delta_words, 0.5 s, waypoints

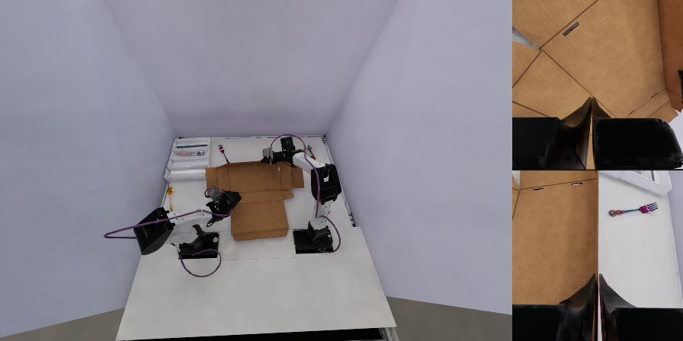R 42 805 585, -92 38 7, -9 -39 92, 3. L -107 874 405, 2 54 84, 40 -78 49, 0. Camera 957, 1 84 54, 100 -1 0

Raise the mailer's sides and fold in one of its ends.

R left 8 up 35 near 8 tipaway 30 cw 2 tipleft 3 close 3 L left 5 down 20 away 19 tipaway 3 ccw 2 tipleft 1
